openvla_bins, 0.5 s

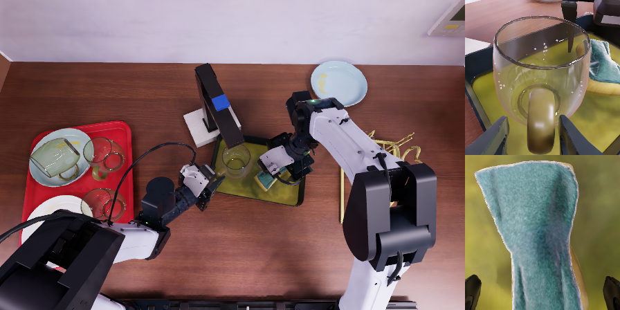R 141 34 714, -21 49 84, -53 -78 33, 82. L -43 53 667, 69 -47 55, 68 68 -27, 36. Camera 707, 0 -36 -93

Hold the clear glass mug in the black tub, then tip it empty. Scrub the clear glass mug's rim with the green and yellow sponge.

128 128 129 127 128 129 219 128 128 128 128 128 128 97
